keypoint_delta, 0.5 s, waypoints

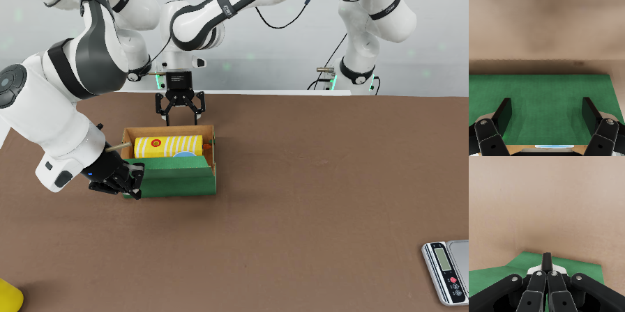R -210 684 404, 34 94 2, -94 34 -5, 0. L -155 833 724, 3 79 -61, 100 0 5, 80. Camera 896, 0 81 59, 100 0 0

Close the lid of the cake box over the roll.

R502503499494502501503499502 L498495488506500499497500498
